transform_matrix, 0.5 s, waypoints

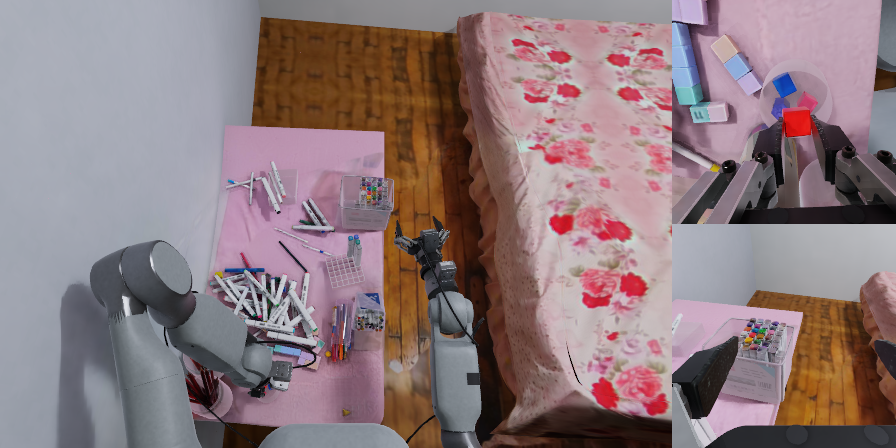R 663 -217 283, 96 14 -26, 15 -99 1, 100. L 259 197 78, 0 8 -100, -99 12 1, 20. Camera 77 -4 1336, 47 0 -88, 1 -100 0
right matrix: 0.252 0.147 0.956 0.663 0.046 -0.989 0.140 -0.217 0.967 0.009 -0.256 0.283; gripper: 0.100
left matrix: -0.122 -0.992 0.002 0.259 -0.989 0.122 0.081 0.197 -0.080 0.008 -0.997 0.078; gripper: 0.020

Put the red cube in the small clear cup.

left matrix: -0.123 -0.992 0.000 0.258 -0.989 0.123 0.082 0.197 -0.081 0.010 -0.997 0.064; gripper: 0.013
